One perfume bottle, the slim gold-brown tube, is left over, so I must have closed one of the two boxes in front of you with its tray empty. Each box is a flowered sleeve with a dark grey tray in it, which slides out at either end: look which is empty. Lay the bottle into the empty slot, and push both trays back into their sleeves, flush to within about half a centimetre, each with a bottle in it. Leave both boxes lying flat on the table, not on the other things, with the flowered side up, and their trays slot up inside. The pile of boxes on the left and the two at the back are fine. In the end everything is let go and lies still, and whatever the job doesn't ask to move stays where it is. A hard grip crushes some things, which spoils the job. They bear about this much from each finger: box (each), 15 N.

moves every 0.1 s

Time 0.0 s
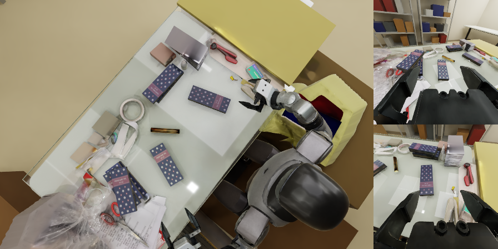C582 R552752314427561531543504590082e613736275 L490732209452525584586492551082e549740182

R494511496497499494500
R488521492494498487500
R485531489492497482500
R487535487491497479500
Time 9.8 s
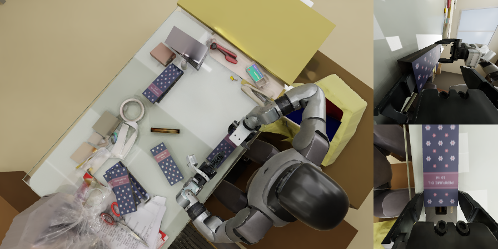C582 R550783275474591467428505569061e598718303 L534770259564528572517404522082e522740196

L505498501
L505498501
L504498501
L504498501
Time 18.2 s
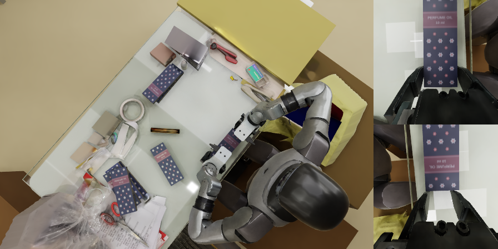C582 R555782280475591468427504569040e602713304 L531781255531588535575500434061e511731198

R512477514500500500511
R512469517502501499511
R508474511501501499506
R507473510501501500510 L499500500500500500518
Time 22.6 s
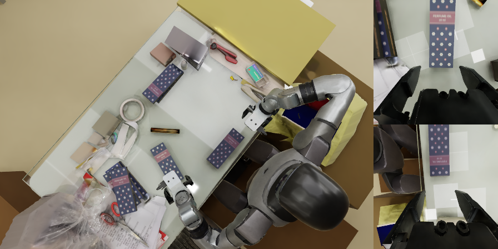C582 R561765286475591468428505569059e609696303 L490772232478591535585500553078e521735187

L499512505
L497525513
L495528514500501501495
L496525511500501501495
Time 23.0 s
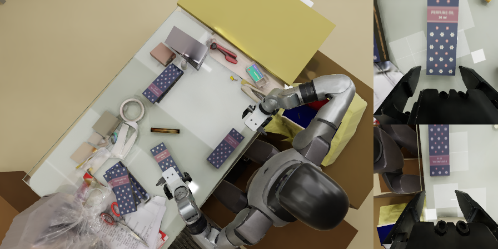C582 R561765286475591468428505569059e609696303 L489779236478591535585500553076e520735188

R497500502495504498500 L498515506500501500494
R494499503490508496500 L498507503500500501494
R491498503485511495500 L501502502500501500494
R492497503484512495500 L501501502500501500494e497496497
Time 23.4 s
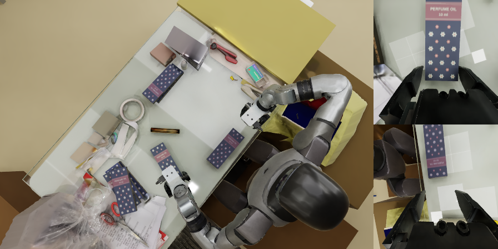C582 R559765287476589460434515574059e608698304 L488781236477591535585501553067e520735188

R491497504484513496505 L501501501500501500494e496495497
R491497504484513496505 L502500502501500500494
R490496504484512496505 L502500502501500500494
R490496504484512496500 L501500500500500500494
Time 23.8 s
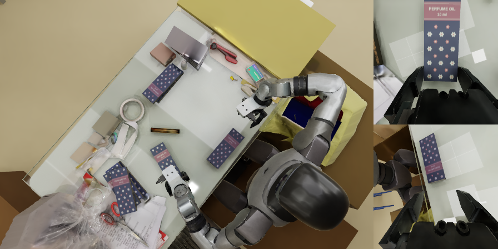C582 R556764288474581448447533578065e606701305 L489781237477591535585500553061e519734188

R490496505485512495500 L503485503500503500494
R490496505485512495500 L505471506500506500495
R493496503489508497500 L503474506500505500507
R493496503489509498500 L506483510500510500500e485487501
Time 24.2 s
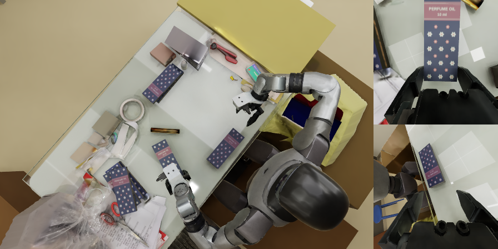C582 R554764289471574440459547578066e603704306 L490774239480591537588500548061e517733190

R491495503488510497500 L510490515499516500500e482482500
R489495504485512497505 L516494523500521500500
R489495505484512496505 L520500524500522498500
R489495505484513496505 L518502522500523499500
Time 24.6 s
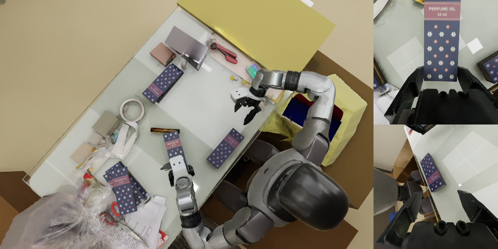C582 R551763290466565432472561574070e601707306 L495772246490591541597499525061e511727191

R488494505484512496500 L513502521500522501500
R489495505484512496500 L512502520500522501500
R489495504484512496500 L511503517499521501500
R490496504484513496500 L509502515499521501500
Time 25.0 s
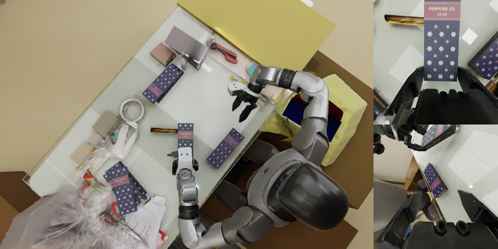C582 R547761291459555427485575564072e597710306 L500772254502591542600499498061e506723196

R489496504484513496500 L508503515499522501500
R488496504484512496505 L506503513499522501500
R488496504484512496505 L505503512500522501500
R489497504484512496505 L504503510500521501500
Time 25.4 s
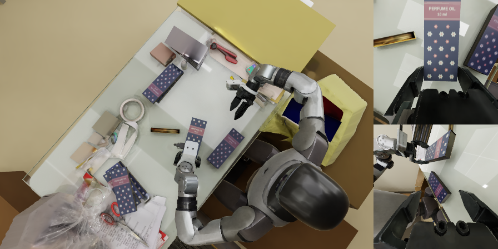C582 R544761292451544425498586551077e593714306 L504773259514591540596498471061e503720200

R489498502483512496500 L503503510500521502500
R488499501483512496500 L503502510500521502500
R487500501484513496500 L503502511501522501500
R486504499484513496500 L502505511501522501500
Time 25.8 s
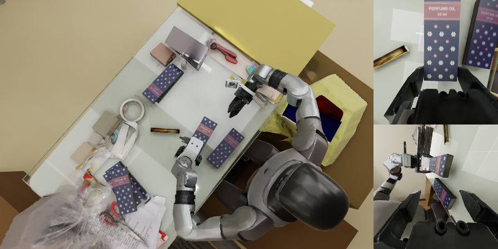C582 R540761292442532425510594533078e588717304 L507774262524591535585498447061e502718205

R485507496485512496500 L501508510501521502500
R488505497490508498500 L499506507501514502500
R491504497493505499500 L496507504501507502500
R492504497495504500500 L495507503501503502500
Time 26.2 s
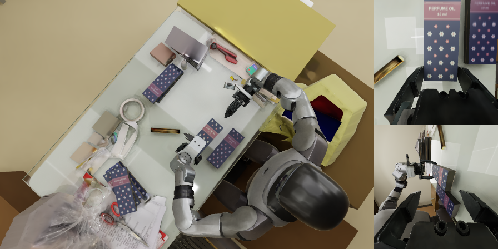C582 R536764291436526428516597520078e584721302 L508777263529591531575499434061e502719208

R491505495495503500500 L495507504
R493504496497502500500 L496507502501501501500
R494503497497501500500 L496505502
R495502497498501500500 L496504502
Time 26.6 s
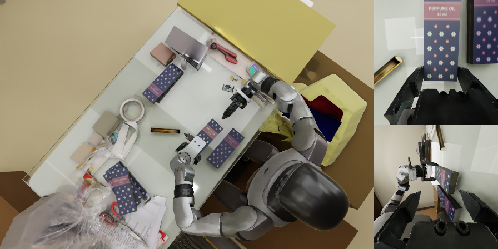C582 R534766290433523429517597515078e582723301 L507779263529591530574499432061e502720209

R496503496498501499500 L496504503501501501500
R496502497 L496504503
R495502496497501500500 L496504502
R495501497 L496503501
